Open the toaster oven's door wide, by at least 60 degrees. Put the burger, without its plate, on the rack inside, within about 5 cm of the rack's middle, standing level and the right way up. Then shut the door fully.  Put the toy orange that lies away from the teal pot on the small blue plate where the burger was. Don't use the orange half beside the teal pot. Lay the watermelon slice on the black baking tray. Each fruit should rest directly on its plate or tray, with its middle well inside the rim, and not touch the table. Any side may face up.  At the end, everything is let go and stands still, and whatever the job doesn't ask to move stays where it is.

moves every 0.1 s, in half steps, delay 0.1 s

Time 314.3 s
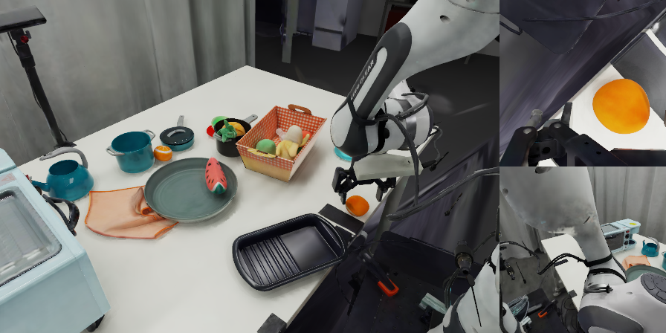C539 R571654406505600495400505493088e577499339

R494514500
R494508500
R493502501
R493500501
R493500501
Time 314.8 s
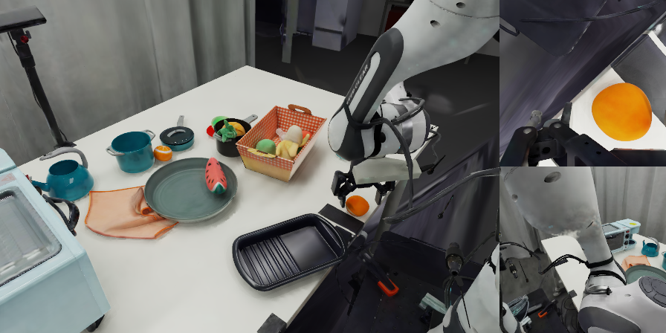C539 R571657405506600495400505493088e575500340

R496502500
hold
hold
hold
hold
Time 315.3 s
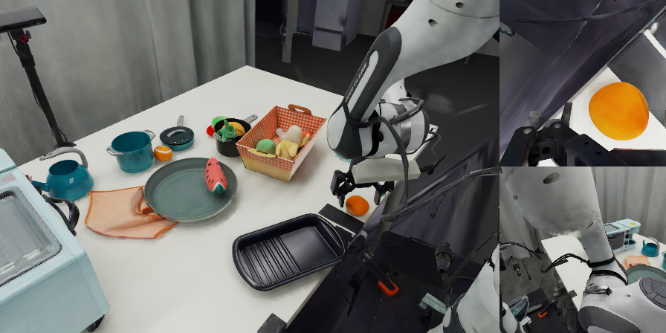C539 R570657405504600495400504494088e575500340

R500500500500500500460
R500500500500500500460
R500500500500500500460
R500500500500500500460
R500500500500500500460
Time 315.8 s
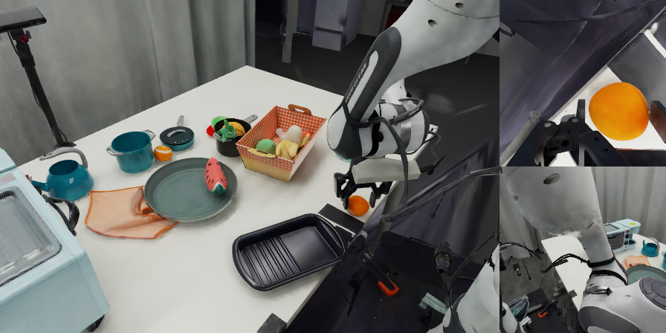C539 R570657405504600495400504494060e575500340

R500500500500500500460
R500500500498500499460
R500500500498500499460
R500500500498500499460
hold
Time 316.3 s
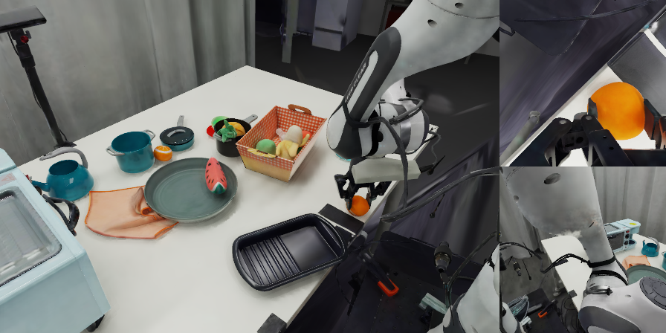C539 R570657406504600495400504494046e575500341

hold
hold
hold
hold
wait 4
R503464525500496500490
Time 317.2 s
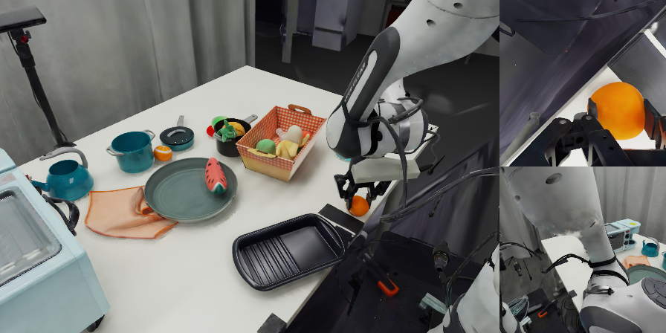C539 R570657406504600494400504494046e575500341

R507430551500492500490
R513434579500488500490
R514446592502488501490
R517470596502486501490
R516490571501488498490
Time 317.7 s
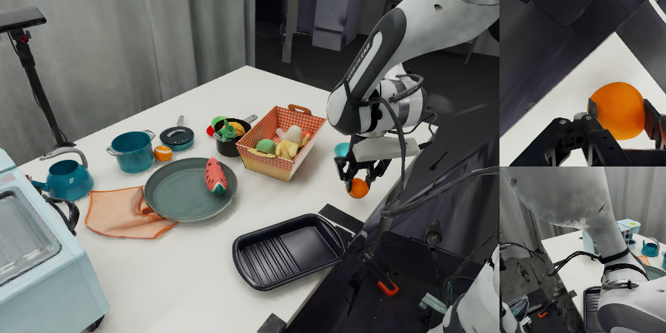C539 R571649416504600494401504488046e577500341

R519506575499488497490
R517514580499488497490
R516516593499486497490
R511514578499490497490
R512510583499490497490
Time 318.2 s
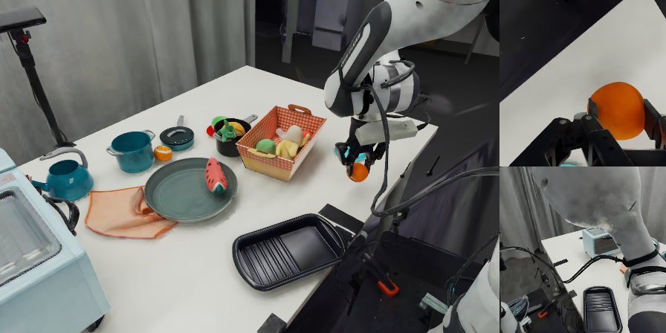C539 R574648430506600495402505481046e574503347

R512504587500488500490
R512498598500486500490
R511498580499490502490
R512498583499488502490
R510496586501488503490
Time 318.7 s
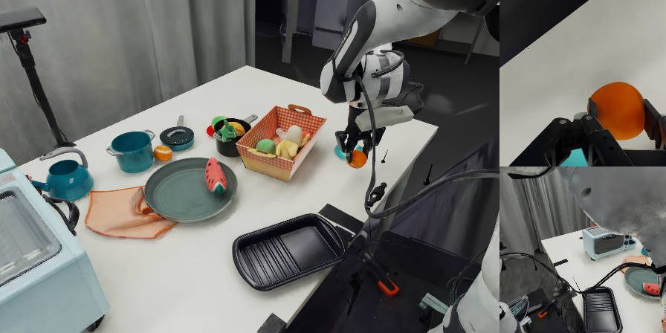C539 R577647444507600495404506474046e571509355

R513494596501486503490
R511496580501488503490
R510508582499488502490
R510518582499488502490
R508524581499488502490
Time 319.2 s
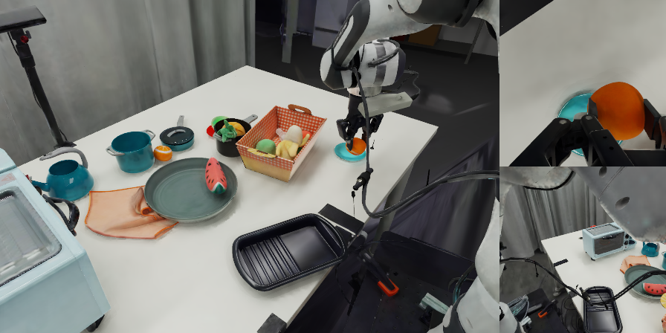C539 R580645458507600496406505466046e570514362

R508524577501488503490
R504520558501492503490
R502524544501494503490
R498526532
R498526525
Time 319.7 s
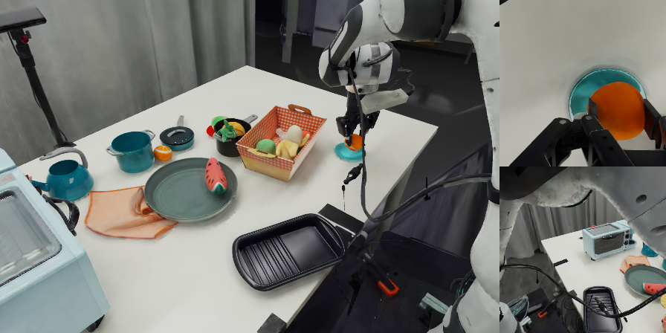C539 R582649467507600496408505461046e570521369

R498526521
R498522521
R498520521501498503490e511518520
R500520522e512518518
R502518522
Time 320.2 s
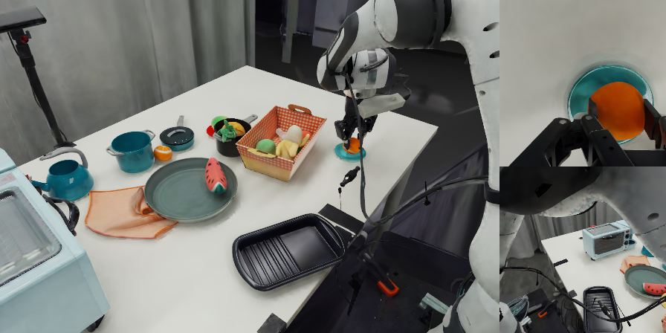C539 R581653469507600495408504460046e570524372

R505512519
R504508517
R501504513
R499502513
R501500513
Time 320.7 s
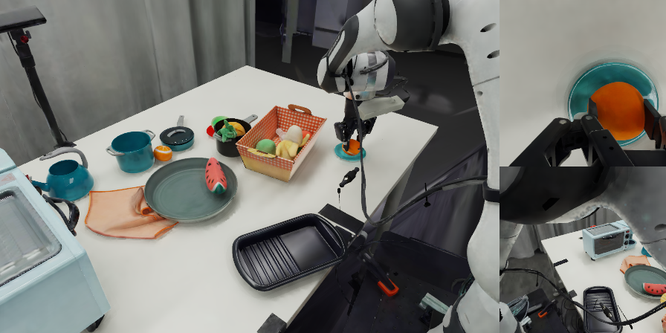C539 R581655470506600495408504460046e571526373

R502500512
R503502508
R504502506
R503502503
hold
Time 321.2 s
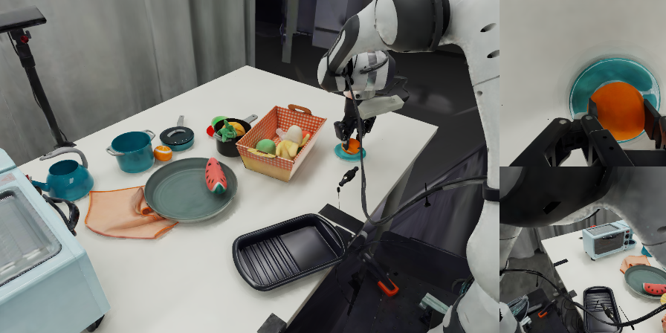C539 R582655471506600495409503460046e571526374

hold
hold
hold
hold
R501500498500500500530
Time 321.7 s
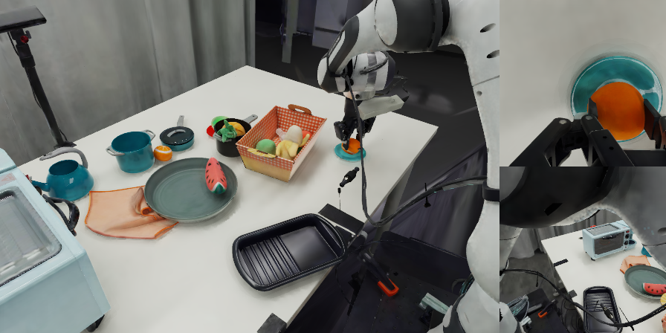C539 R582655472506600496409504459046e571527374

R499500497500500500530
R499500497500500500530
R499500497500500500522
R499500497500500500513
hold
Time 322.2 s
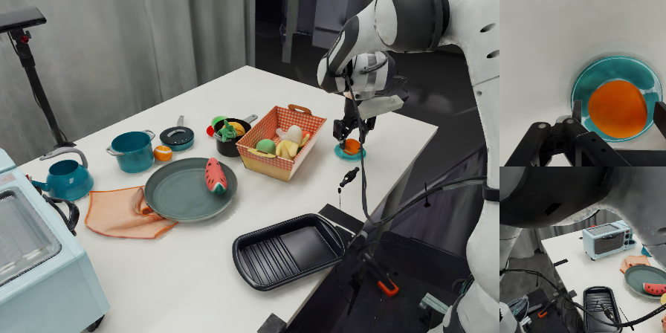C539 R582655472506600496409504459074e571526374

hold
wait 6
R495450496
R492402493
R469364481499500502500
R449340462
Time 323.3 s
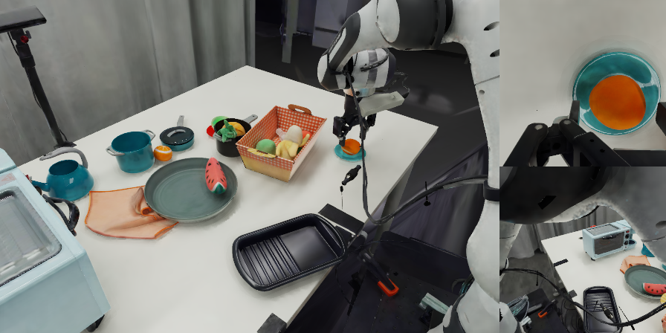C539 R581651473507600498409505458076e571524372

R416352442497502503506
R394376426497502503506
R392414426495502502507
R403442430495502502500
R415460439494504500500
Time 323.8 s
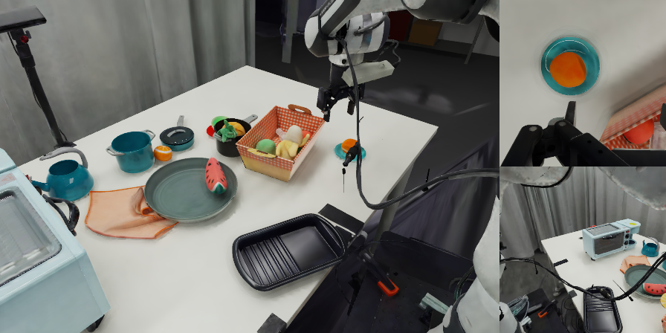C539 R564628467504600499410503457083e571512360

R444472451494504500500
R442476457494504500500
R436476456496504500500
R423474456496504500500
R435476458
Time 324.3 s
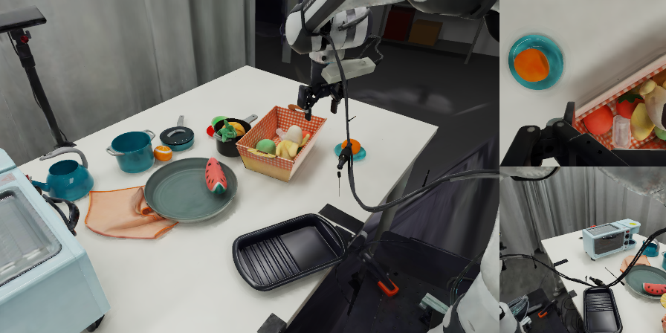C539 R551624462504600499410503457084e568510355

R431478457496504498505
R429480458496504498505
R421480455496504500505
R436482461496504500500
R433484462496504500500
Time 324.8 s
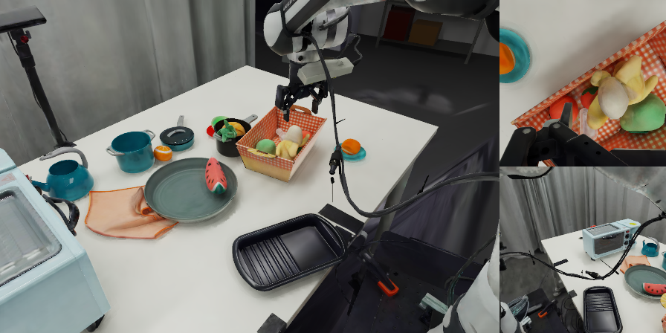C539 R534622457503600499410503457089e565509352

R431484463494504498500
R421486461494504498500
R433486468494504498500
R430488471496504498500
R427490472496506498500
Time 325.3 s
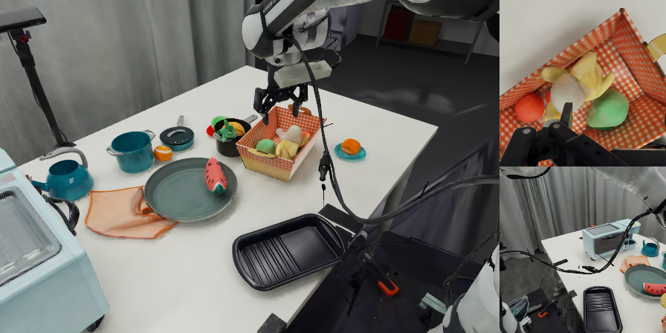C539 R520622451502600499410502457089e562509350

R418494473496506498500
R431496478497504497500
R428502479495504496500
R424506480495504496500
R416508479495504496500
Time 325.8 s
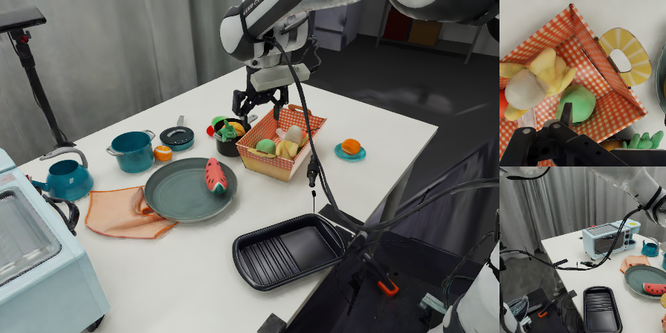C539 R506621446501600500409501458089e558509348

R430508482495504496500
R426512481495504496500
R425516478497506497500
R419518476497506497500
R430516480496506498500
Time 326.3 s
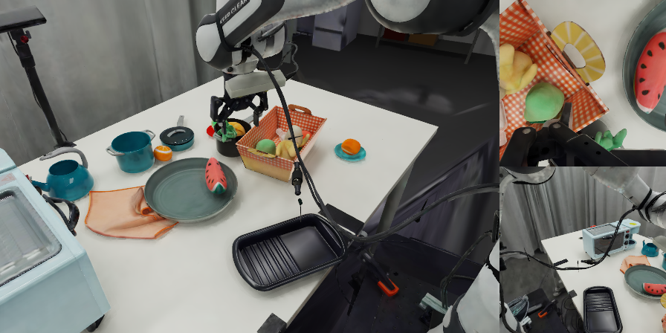C539 R493623441501600500409501459089e553512349

R437518481496504498500
R448518483496504498500
R454520486496504498500
R458518487496506498500
R461516489498506499500
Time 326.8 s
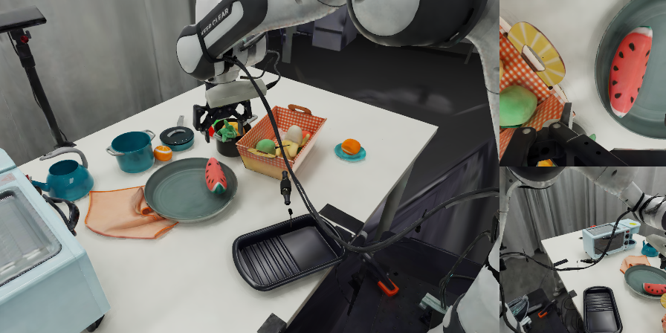C539 R483627436502600500409501459089e549515349

R464512492
R468510493
R471510497
R471510497
R471510497
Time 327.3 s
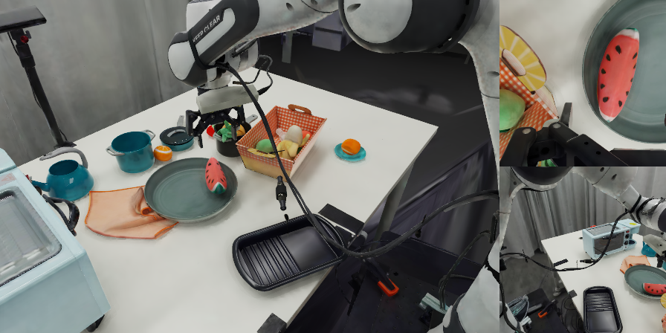C539 R479629434502600499408502460089e547516348

R475508498
R478506500
R482504501
R484504502
R486502503
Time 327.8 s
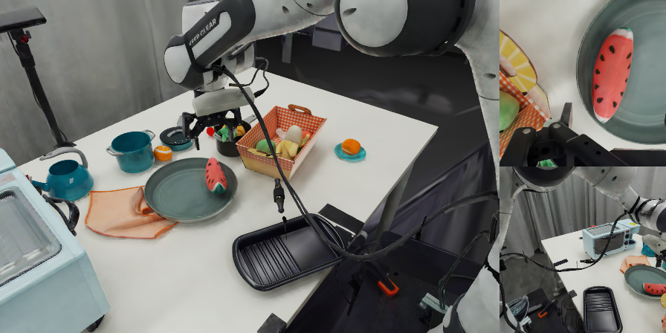C539 R477629433502600500408502460089e546517349

R491502501
hold
hold
R505498498
R506498496
